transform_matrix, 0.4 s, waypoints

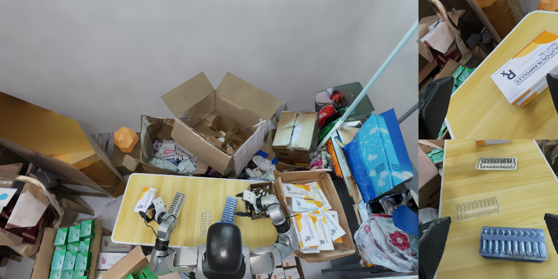R 249 -68 224, 8 85 -53, 98 -15 -9, 82. L 235 382 144, 46 81 -36, 66 -58 -48, 81. Camera -87 45 1249, 57 3 -82, 5 -100 0
right matrix: 0.158 0.984 0.084 0.249 0.510 -0.154 0.846 -0.068 0.845 -0.091 -0.526 0.224; gripper: 0.082
left matrix: 0.595 0.656 0.464 0.235 0.012 -0.584 0.811 0.382 0.803 -0.478 -0.355 0.144; gripper: 0.081

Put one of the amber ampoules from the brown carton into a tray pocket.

right matrix: 0.207 0.978 0.006 0.255 0.772 -0.168 0.613 -0.084 0.601 -0.122 -0.790 0.190
left matrix: 0.597 0.653 0.466 0.235 0.006 -0.585 0.811 0.382 0.802 -0.482 -0.353 0.145; gripper: 0.082
